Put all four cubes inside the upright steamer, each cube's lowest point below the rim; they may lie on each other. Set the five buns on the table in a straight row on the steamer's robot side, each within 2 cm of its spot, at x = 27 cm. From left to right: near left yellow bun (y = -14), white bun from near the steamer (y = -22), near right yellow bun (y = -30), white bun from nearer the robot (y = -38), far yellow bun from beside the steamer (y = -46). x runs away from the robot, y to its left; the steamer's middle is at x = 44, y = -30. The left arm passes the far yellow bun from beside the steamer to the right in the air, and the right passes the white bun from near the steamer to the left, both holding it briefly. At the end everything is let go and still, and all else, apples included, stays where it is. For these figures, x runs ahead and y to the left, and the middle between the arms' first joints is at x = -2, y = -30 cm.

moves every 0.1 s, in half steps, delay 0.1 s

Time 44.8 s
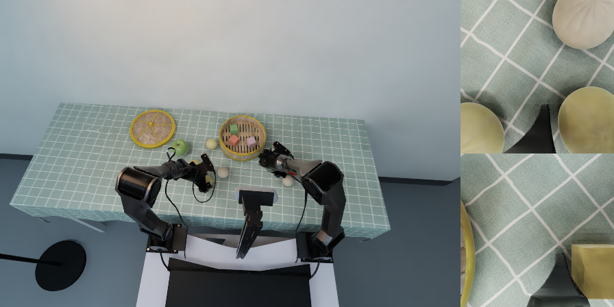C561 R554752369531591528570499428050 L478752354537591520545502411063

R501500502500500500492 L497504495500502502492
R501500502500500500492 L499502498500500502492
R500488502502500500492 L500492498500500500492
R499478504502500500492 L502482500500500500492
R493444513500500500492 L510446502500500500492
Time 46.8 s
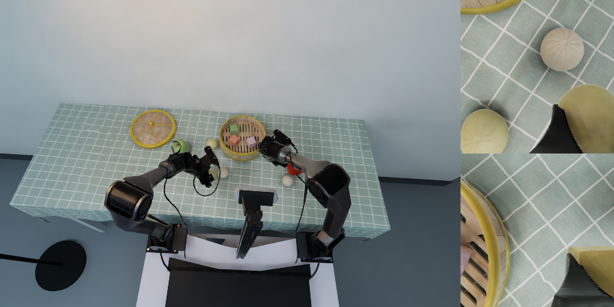C561 R552737373531591528569499428032 L482738355536591520544502410043

R493486513501496502500 L514490503503502497500
R486470525505492505500 L525480506507504496500
R474466547505482505500 L552488515507504498500
R466468562501474504500 L571498519505504497500
R465476568500470502500 L576510525
R465490568496468499500 L576524527
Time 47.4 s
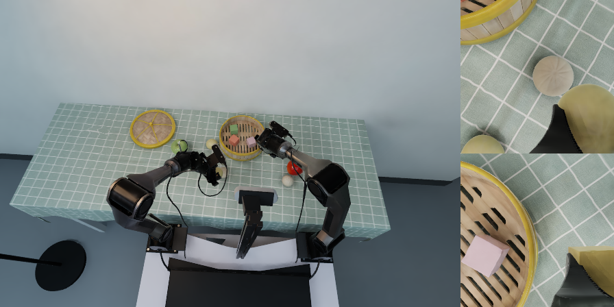C561 R546730382524591534576504436032 L492735356539590521540504409043

R466498566496466499500 L578532527500498502500
R466500566497466497500 L578536527
R466504566497466497500 L576542525500494502500
R465506568499466498500 L572548524498492501500
R466510566499468498500 L569550523498492500500
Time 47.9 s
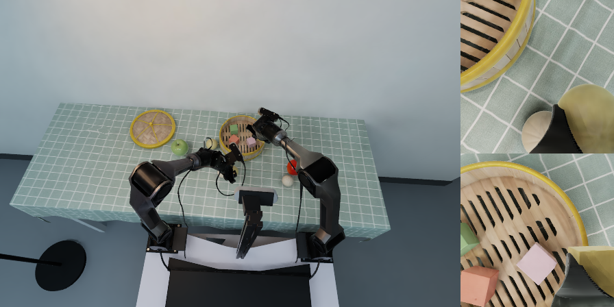C561 R538727396515591538589504455032 L508741360538590520541503409043

R465516568499464496500 L553552519498494501500
R462520571501462496500 L537554515499494504500
R467520560501468496500 L522548511
R470536556499468496500 L510536509
R472552555498468493500 L504524507
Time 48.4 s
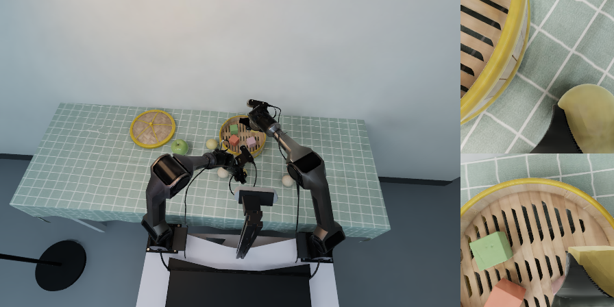C561 R531729408508591541597502476032 L516750363535592519544502410043

R476554548498472493500 L502516507
R487570528497482495500 L503512505500500498523
R495582513499492498500 L503510505500498498523
R498566508 L501510504500498500513
R498552508 L499510504
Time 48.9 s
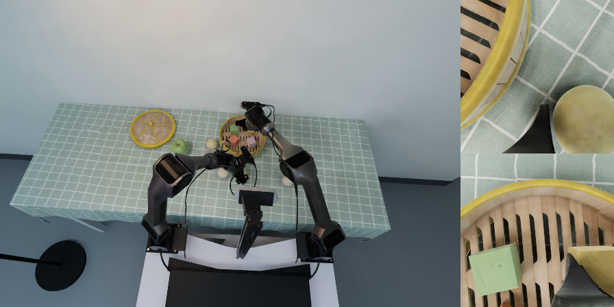C561 R527740415504592540600499492032 L517752363535592519543502410065

R500530508502500500516 L498498501
R502518509502500500516 L494484501
R502512507502502500509 L475462500502500499500
R502512507 L459440500
R502512509 L447438499504502499500
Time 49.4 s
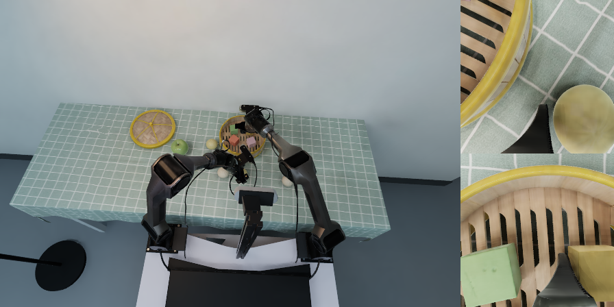C561 R527745415504592539600498494046 L517751363536591520544502410066

R502504507 L430456500501502504500
R501494502 L416474500500502508500
R502482500 L407484502497502512500
R500482500 L432492500498502510500
R505460489 L432494500496502509509
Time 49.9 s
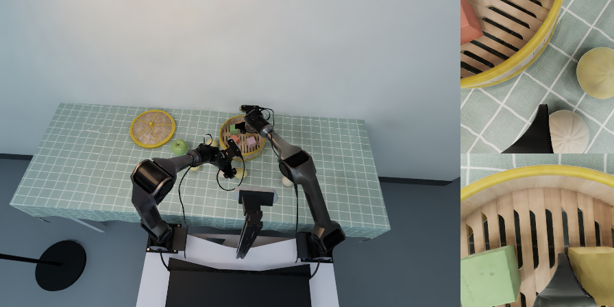C561 R527746415504592539600499493046 L502740366534591522545505411066

R508438475 L423496502494500509509
R513422464502504500500 L409496503493500511505
R509442471 L433498498494500507500
R519462455498508501500 L435500497494498507500
R528476437494514501500 L426500499492496506500
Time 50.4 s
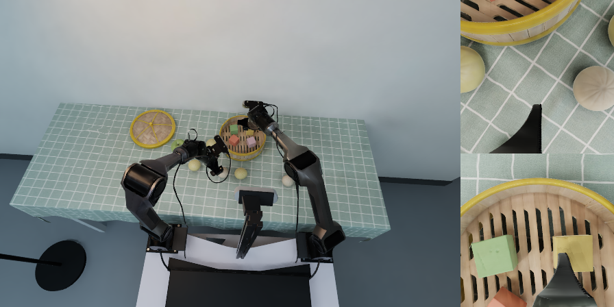C561 R529734412504591541600500491046 L488739368529593521546506411075

R533478424492518500500 L413500502490494506500
R519478449498512501500 L435500497493496504500
R519482449500512502500 L437498495491496502500
R527486439500514502500 L431496498491494502500
R534488426497518503500 L416496500491492502500
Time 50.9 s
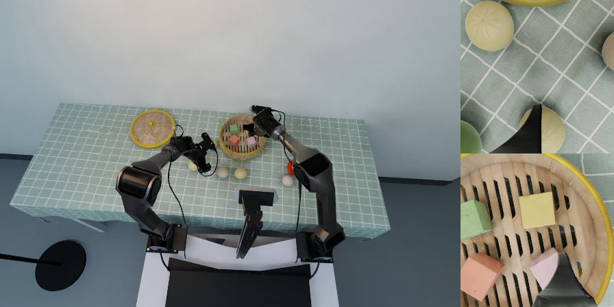C561 R536731399508593535598499481046 L474738370525595519549505413075

R521490447500512502500 L441496496494496501500
R521492447500512502526 L458494494496496499500
R527494441500512502526 L466494494496494499500
R534496426499516504513 L465494493496492499500
R523496448501512502500 L475496492496492499500
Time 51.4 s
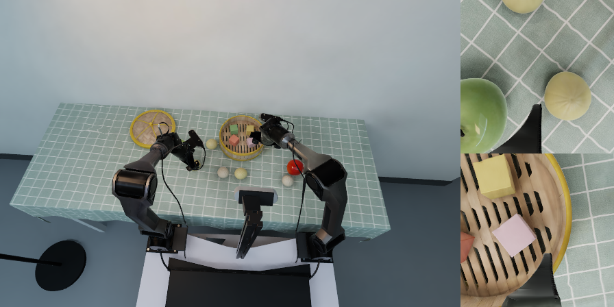C561 R543729386511594532595499470071 L462737372523595519553504416075

R523498448501512502500 L488498491
R529500441501514502500 L496500491
R536502427499516504500 L498500489
R525502448501512502500 L498500489
R523504448501512502500 L498500489
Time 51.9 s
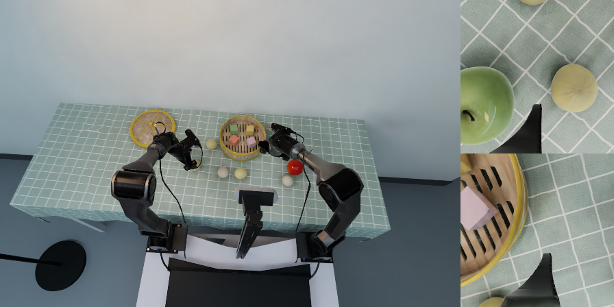C561 R550729374513595530591500460072 L460737372523595519555504417075

R529506441501514502500 L498502489
R536510427501516502500 L500502492
R525506446501512502500
R524510452501510502500
R522512454501508502500
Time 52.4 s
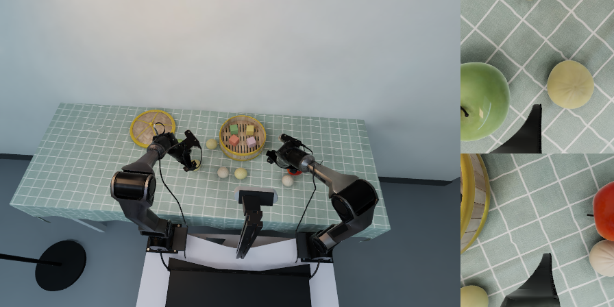C561 R557730362515595528587501451072 L460737371523596518556502417075

R524514450500510502500
R521512456500508502500
R517510465500506500500
R510508474502504500500
R507510479500502500500
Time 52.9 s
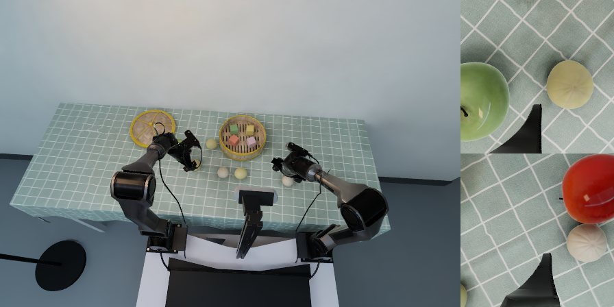C561 R562732353516595527583502445072 L460737371523596518556502417075

R506510483498502500500
R506512485
R506512485497500497500
R506514483
R506514483497500497500
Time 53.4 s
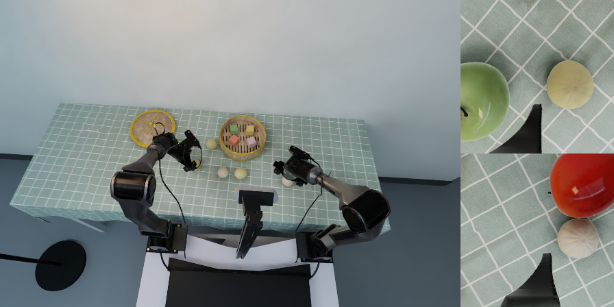C561 R563734351517595525582501443072 L460737371523596518556502417075

R503510486
R502504492
R499504494
R499504494
R501504494
R501502496
